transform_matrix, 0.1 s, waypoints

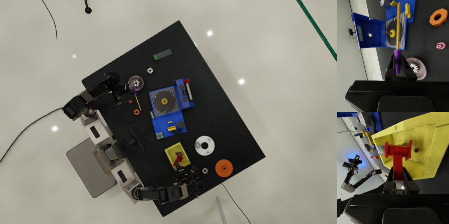R 286 -284 88, 10 77 -63, -28 -58 -76, 22. L 291 255 164, 54 -59 -60, -63 19 -75, 18. Camera 382 -31 1459, 3 5 -100, 85 -52 0
right matrix: 0.954 -0.284 0.098 0.286 -0.253 -0.585 0.771 -0.284 -0.161 -0.760 -0.630 0.088; gripper: 0.022
left matrix: -0.559 -0.631 0.538 0.291 -0.785 0.194 -0.588 0.255 0.267 -0.751 -0.604 0.164; gripper: 0.018

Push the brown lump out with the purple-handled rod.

right matrix: 0.953 -0.286 0.097 0.286 -0.254 -0.583 0.772 -0.283 -0.164 -0.760 -0.629 0.088; gripper: 0.000
left matrix: -0.413 -0.801 0.434 0.282 -0.842 0.154 -0.518 0.297 0.348 -0.579 -0.737 0.134; gripper: 0.000
